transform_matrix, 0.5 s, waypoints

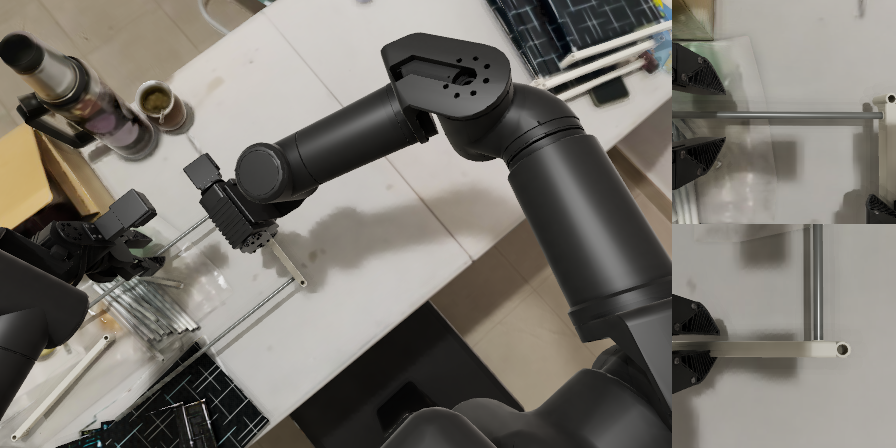R 402 -24 59, 0 1 -100, 1 -100 -1, 14. L 502 162 94, 1 -18 -98, -100 -1 0, 41. Camera 224 -62 872, 13 -10 -99, -62 -78 0
right matrix: 1.000 0.005 0.000 0.402 0.005 -1.000 0.009 -0.024 0.000 -0.009 -1.000 0.059; gripper: 0.014
left matrix: 0.011 -1.000 0.007 0.502 -0.984 -0.012 -0.175 0.162 0.175 -0.005 -0.985 0.094; gripper: 0.041

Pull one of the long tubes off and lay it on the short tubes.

right matrix: 1.000 0.006 -0.001 0.401 0.006 -1.000 0.011 -0.024 -0.001 -0.011 -1.000 0.058; gripper: 0.000
left matrix: 0.006 -1.000 0.009 0.501 -0.984 -0.007 -0.177 0.160 0.177 -0.008 -0.984 0.065; gripper: 0.028
